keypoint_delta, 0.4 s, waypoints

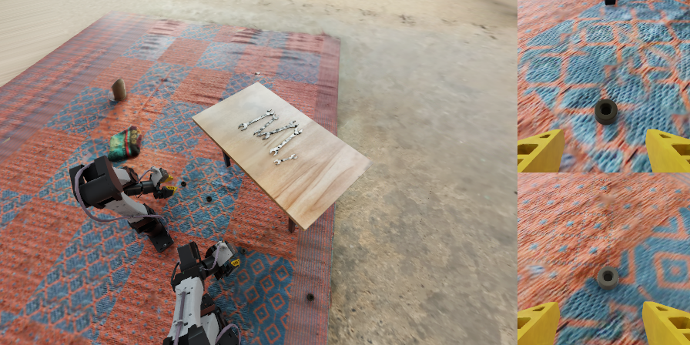R -103 844 165, 62 61 49, 61 1 -79, 57. L -407 861 485, 73 52 45, 53 0 -85, 57. Camera 909, 0 84 54, 100 0 0

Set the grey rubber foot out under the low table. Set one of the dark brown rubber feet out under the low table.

R504514503515493496506491501 L502499500502493504507495497
